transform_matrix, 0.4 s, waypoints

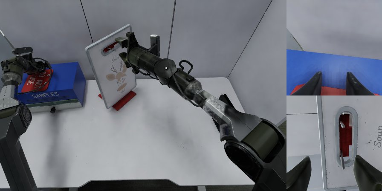R 474 80 374, 72 68 -12, -9 -8 -99, 50. L 609 537 163, 70 21 -68, 26 -97 -3, 30. Camera -11 -10 699, 63 2 -78, 1 -100 -2
right matrix: 0.683 -0.088 0.725 0.474 -0.730 -0.079 0.679 0.080 -0.002 -0.993 -0.118 0.374; gripper: 0.050
left matrix: 0.668 0.258 0.698 0.609 0.153 -0.966 0.210 0.537 0.728 -0.033 -0.684 0.163; gripper: 0.030

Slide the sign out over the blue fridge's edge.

right matrix: 0.683 -0.088 0.725 0.474 -0.730 -0.080 0.679 0.079 -0.002 -0.993 -0.119 0.373; gripper: 0.051
left matrix: 0.710 0.261 0.654 0.584 0.190 -0.965 0.179 0.531 0.678 -0.003 -0.735 0.158
